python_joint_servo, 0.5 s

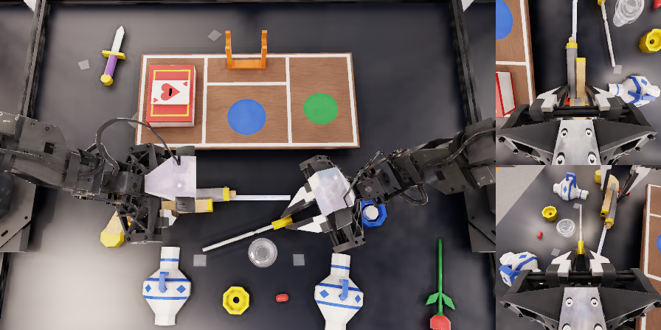R joints -4 14 55 -35 -31 16, -39 -69 24, -26 73 -63, 94 33 -1, 13. L joints -2 4 49 5 18 -9, -4 131 18, 1 -34 -94, -100 -4 0, 39. Camera -131 -2 693, 27 1 -96, 0 -100 -1
right.servo_j([-0.063, 0.242, 0.954, -0.602, -0.548, 0.272])
right.gripper.move(0.013)
left.servo_j([-0.042, 0.069, 0.855, 0.088, 0.306, -0.164])
left.gripper.move(0.039)

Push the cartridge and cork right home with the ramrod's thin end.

right.servo_j([-0.179, 0.098, 1.271, -0.299, -0.700, 0.078])
right.gripper.move(0.000)
left.gripper.move(0.025)
